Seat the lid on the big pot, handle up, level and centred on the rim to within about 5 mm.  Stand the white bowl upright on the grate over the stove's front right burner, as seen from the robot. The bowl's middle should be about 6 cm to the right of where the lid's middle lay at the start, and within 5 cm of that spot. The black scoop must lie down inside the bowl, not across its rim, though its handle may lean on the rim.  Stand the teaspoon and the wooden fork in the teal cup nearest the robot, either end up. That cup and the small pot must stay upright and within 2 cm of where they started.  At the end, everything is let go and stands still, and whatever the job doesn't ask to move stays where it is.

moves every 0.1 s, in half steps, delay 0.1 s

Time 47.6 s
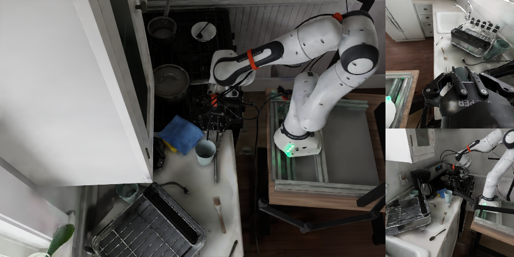C562 R519805394488563424401496512033e627699429

R527556349493504495500
R530566353495502496500
R531574355
R531582355
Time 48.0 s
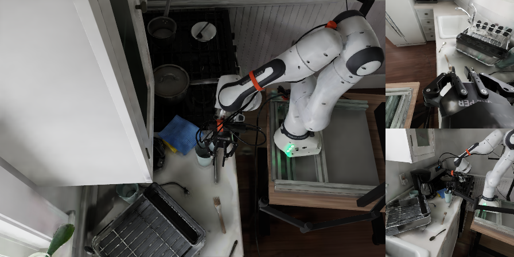C562 R526814367488560421401498514033e624698428

R531588355497500497500
R530592353
R526594351
R519594346
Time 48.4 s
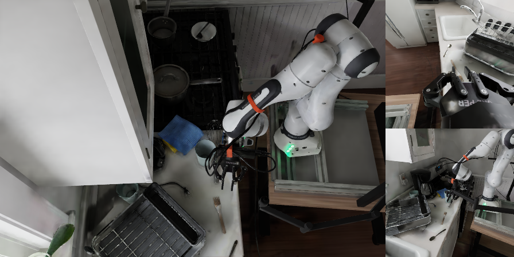C562 R533823349488559420401498513033e615698424

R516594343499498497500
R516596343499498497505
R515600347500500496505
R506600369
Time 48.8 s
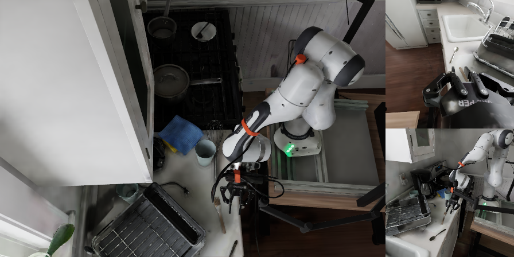C562 R540834328489558419401498512036e600700414

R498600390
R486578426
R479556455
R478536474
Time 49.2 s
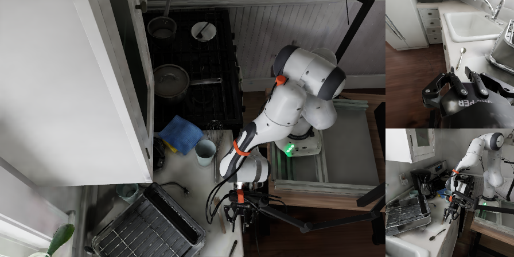C562 R544844314491558419401500511039e587705405

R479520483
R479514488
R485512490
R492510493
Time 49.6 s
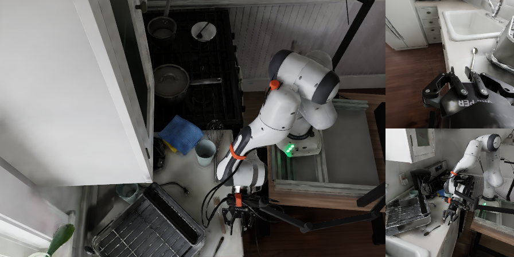C562 R542846312490558419401500512038e583707403

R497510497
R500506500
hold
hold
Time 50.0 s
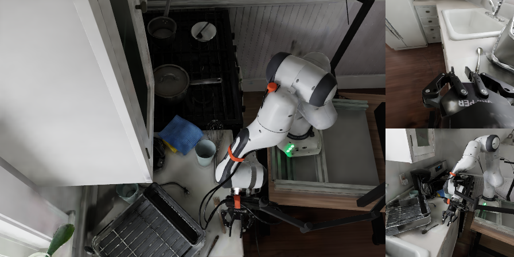C562 R541848311490559420401500513038e582708402

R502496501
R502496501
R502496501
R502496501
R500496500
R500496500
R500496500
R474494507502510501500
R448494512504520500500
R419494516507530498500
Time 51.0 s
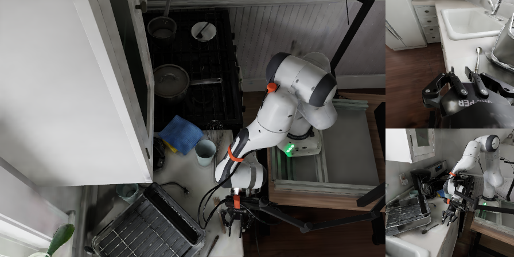C562 R539848312488559420401500515038e581709402

R402494515510534497500
R410504499510530497495
R425516484507522498495
R453530467505512498500
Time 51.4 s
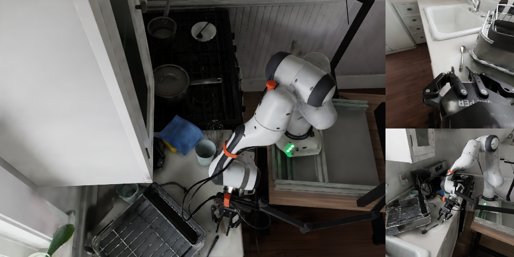C562 R526846314475562426405499531035e580709402

R468542460503506497500
R480546464
R483544472
R485538483
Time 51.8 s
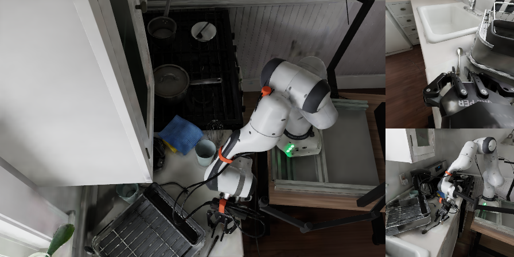C562 R522848309473563427406500535033e577712398

R488530491
R491526496
R492522499
R494520498
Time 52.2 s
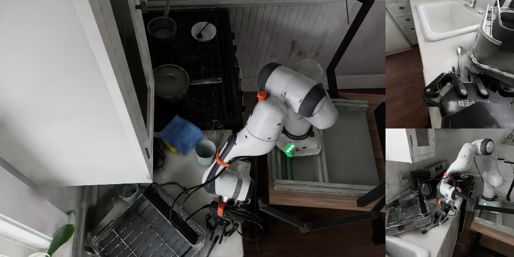C562 R521851308473563427406500535033e574715396

R494520498
R494518498
R494516498
R487514501501500498493
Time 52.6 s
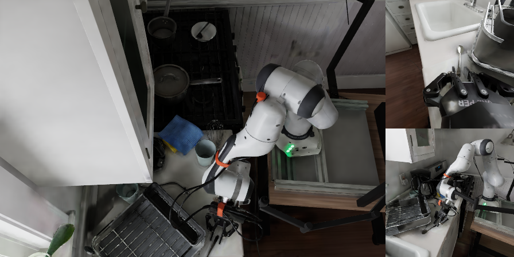C562 R521852308473563428406500535033e574715396

R481512505500500500493
R476510508500500500488e491508495
R475508509500498500494
R483508506501498498495
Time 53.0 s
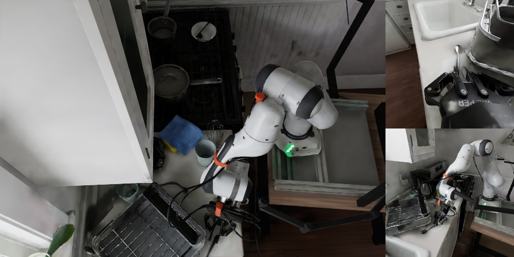C562 R518853309472564428407499536022e573716396

R492508499
R499508497500498496481
R501508496500498496481
R501508496500498496483
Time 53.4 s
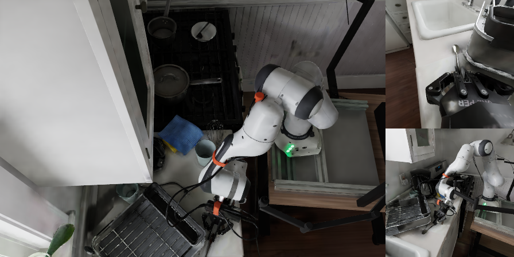C562 R517853309471564428407498536014e573716396

R501508496500498496490
R501508498500498496490
R503508499499500497490
R502508501
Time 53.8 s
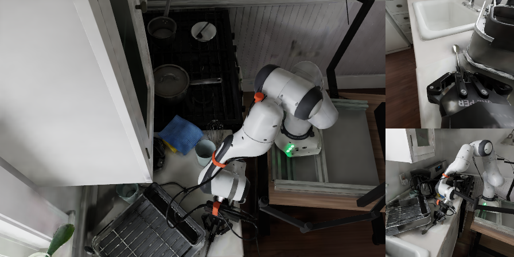C562 R516853309473564428406500535011e573716396

R504508501
R504508501
R504508501
R504508501
R504508501
R504508501
R504508501
R504508501
R504508501
R504508501
R504508501
R504508501
R504508501
R504508501
R504508501
R504508501
R529494503
R556480505
R569452538508492501490
R579426574514484503490
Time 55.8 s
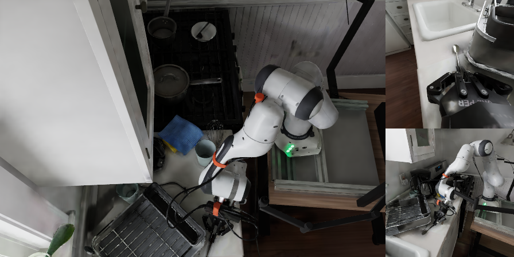C562 R518853308473564428406501535011e574715396

R562396616520478508490
R540368645522478511490
R523352661522478515490
R522350670522476515490
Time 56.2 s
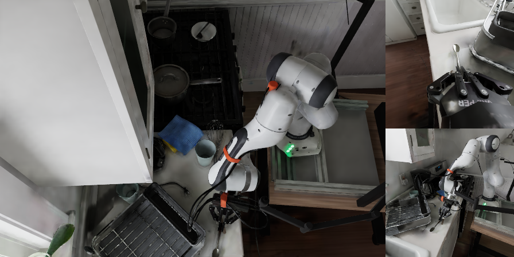C562 R526846321482571432403498523011e584707403

R527354674524476516490
R531362673524474516490
R532368671525472514490
R529374672525470512490
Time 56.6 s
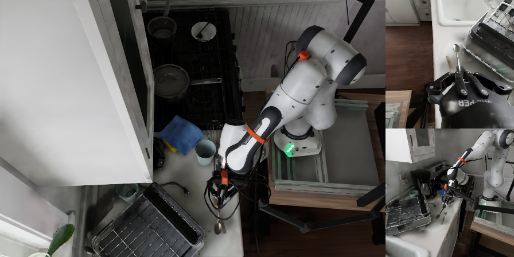C562 R525828342487580441401489507011e606699418

R518380674529468513490
R508386673533466515490
R490392668538460517490
R477400663543456517490
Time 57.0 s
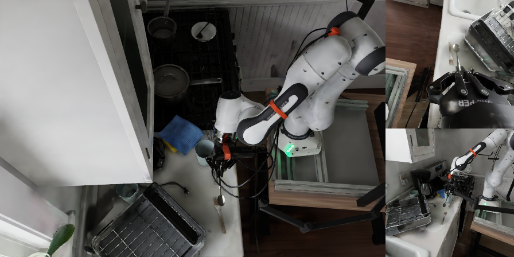C562 R525812366492588452402484486011e628699428

R451406653547450516490
R431414643551444518490
R413422636554438517490
R402428631556434515490
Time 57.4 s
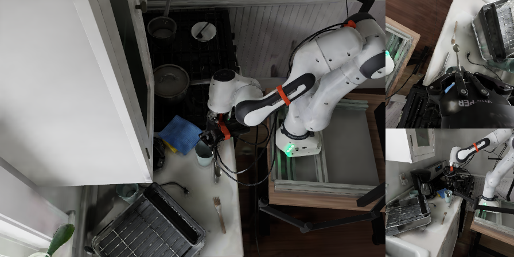C562 R517800389492596475411482459011e634700427

R407440612551440511490
R418450595544448509490
R450466558529464503490
R475476531517476500490
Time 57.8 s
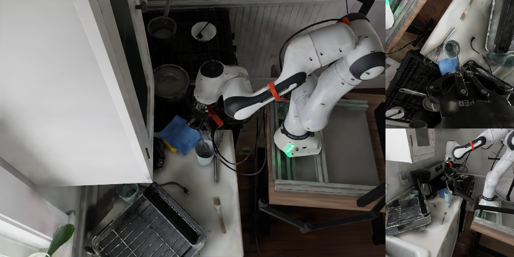C562 R503792406488599497426489434011e627699425

R494482515509486499490
R503484510505490498490
R507484509505492498490
R507482509504492500490
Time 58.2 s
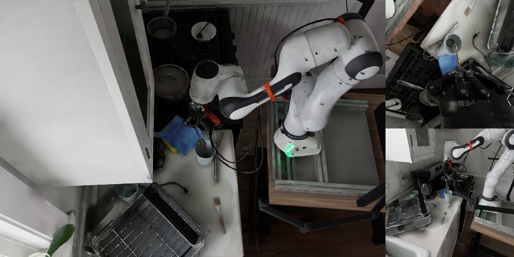C562 R501791407489599500430492429011e624698425

R505484508504494500490
R506488507
R507492505
R506496502
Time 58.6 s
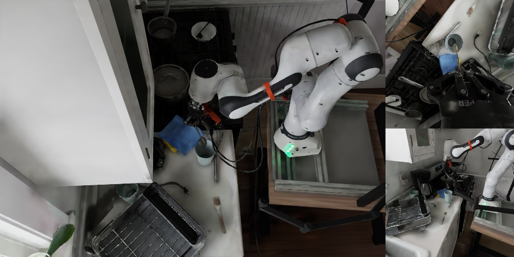C562 R501790408489599502432494427011e624698424

R504498501
hold
hold
R502504501
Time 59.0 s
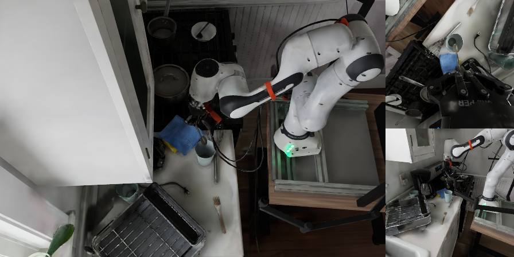C562 R501789409489599502432494427011e625698423

R502504501
R502504501
R502504501
hold
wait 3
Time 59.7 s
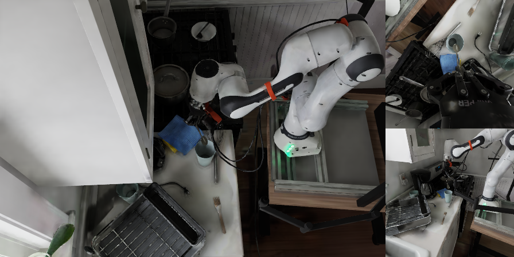C562 R502789409489599502432494427011e625698423

hold
R505522493506502511490
R510546487514502518490
R519572479521502528490
R527586474526504532490
R531590476527504534490
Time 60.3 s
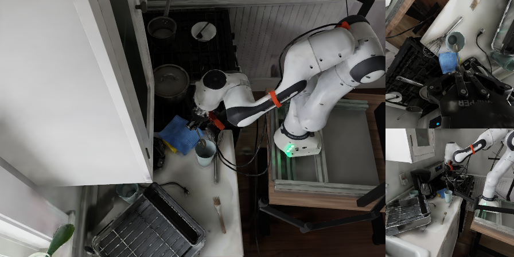C562 R502796407481598509433494426011e628699422

R532588478529506537490
R529582481525506535490
R526578482522504532490
R518564486513504522490
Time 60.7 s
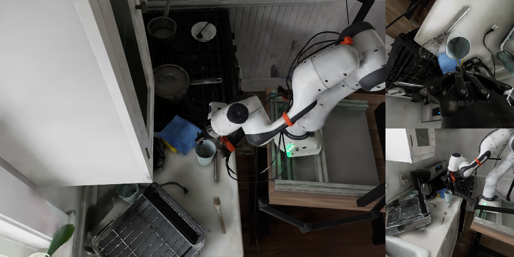C562 R508812402464590526433495426011e632701415

R512554485505504515490
R506544485501504509490
R503542482498502506490
R497530480496502505490e471494497
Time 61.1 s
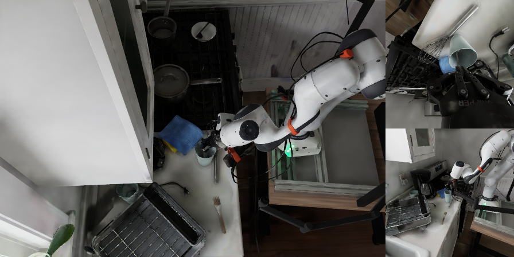C562 R511820402460586530433495426011e632702410

R495520479495500502490
R491510479493500502514
R491504479493500502511
R488502480493502502511
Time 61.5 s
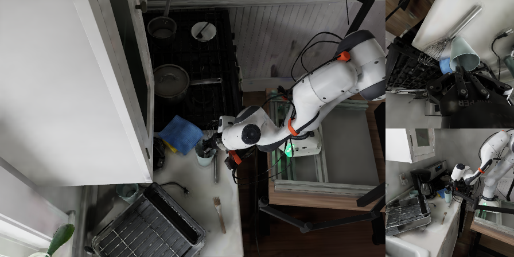C562 R512822402459586531433496426015e631701409

R488502480493502502500
R489502483493500502500
R492502486
R494500493
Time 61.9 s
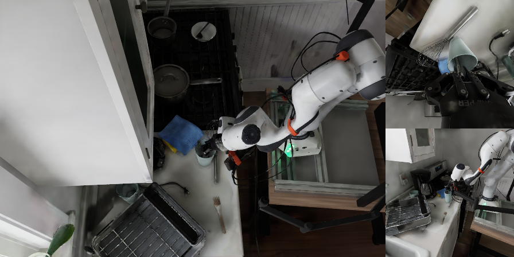C562 R511823400458586530433493426022e630701409

R497500497
hold
hold
hold
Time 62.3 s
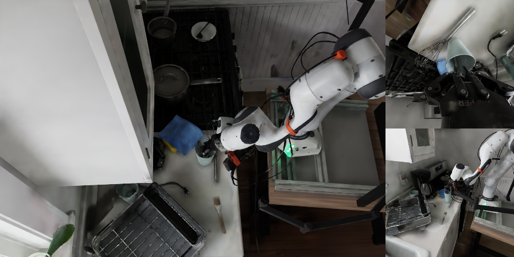C562 R510823399459587528433492426022e628701410

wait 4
R508472497
R512446492
R529432464490508492500
R544428438482516485500
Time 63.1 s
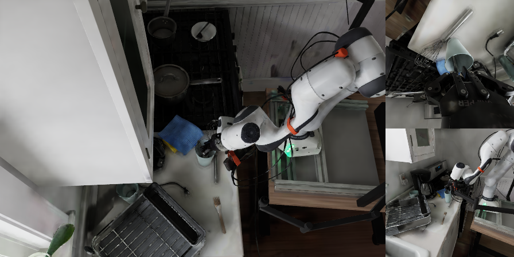C562 R511820398459587527432491427022e630701412

R556456401467526474510
R561488376456534465510
R556534367448538458515
R546570366443542454506
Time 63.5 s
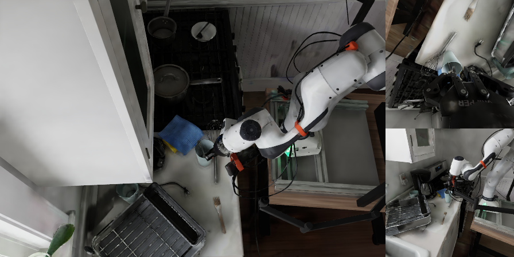C562 R518814384470594516422486439032e633701417

R531602370440544451511
R522622373441544449505
R509632379443542454509
R503634383446538457505
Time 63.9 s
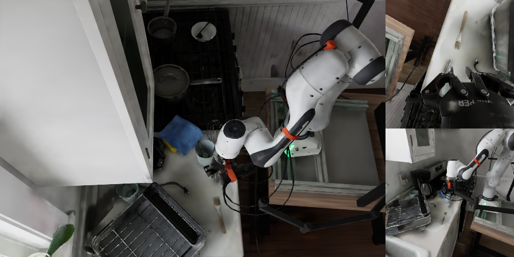C562 R524828364494599488407490465044e615699418

R503620398456530465505
R502602413465522474500
R501566438479512483500
R500534457487504490500
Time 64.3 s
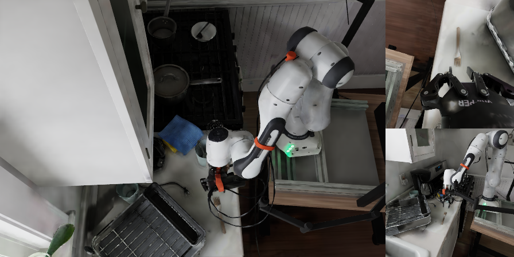C562 R524844353505595470402499480049e594701416

R498510471491500495500
R500496478494500500500
R502492484
R505494487
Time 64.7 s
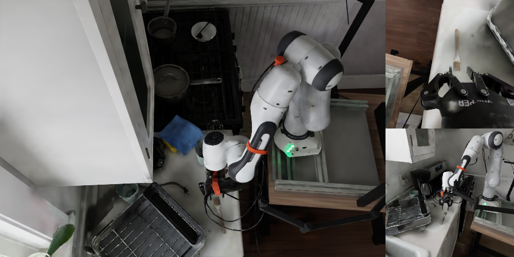C562 R524846351506595468402500481049e589702415

R505496491
R504496495
R503496497
hold
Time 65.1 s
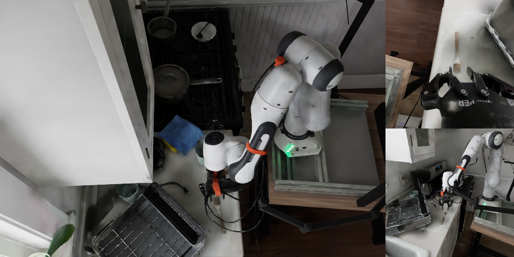C562 R524846349507594467402500480049e589702414

hold
hold
R499498504
R499498504
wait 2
R500500504
R500502504
